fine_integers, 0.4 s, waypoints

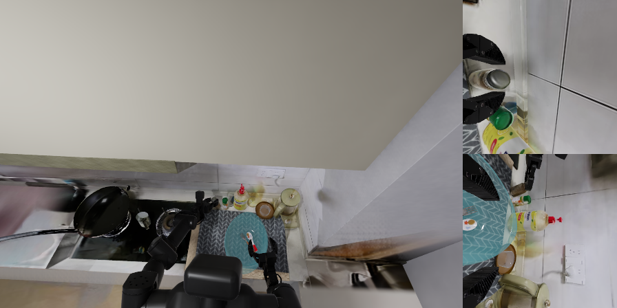R 374 -220 199, 95 16 -27, 16 -99 -2, 105. L 658 79 88, 73 -37 -58, -25 -93 29, 49. Camera -42 -32 1411, 65 0 -76, 4 -100 3
37357,-21954,19944,-24120,-1782,-18290,10520,65824,7935,8788,24977,-1438,11827,4889

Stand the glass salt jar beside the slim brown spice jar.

37357,-21954,19944,-24120,-1782,-18290,10520,58772,12683,14969,25185,-961,11938,4906
